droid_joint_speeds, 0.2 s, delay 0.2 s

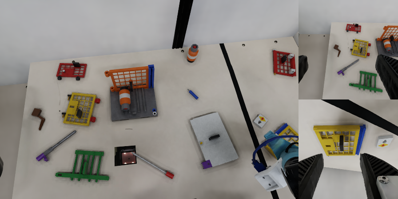R joints -15 57 -23 -38 40 -108, 181 -433 80, 30 -50 -81, 87 49 1, 56. L joints -1 42 -69 -2 70 0, 207 282 340, 79 -4 -61, -2 -100 4, 97. Camera 119 -21 686, 41 -5 -91, -13 -99 0

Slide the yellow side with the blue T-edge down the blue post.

[0.00, 0.00, 0.01, 0.00, -0.01, 0.00, 0.40, 0.00, 0.00, 0.00, 0.00, 0.00, 0.00, 0.01]
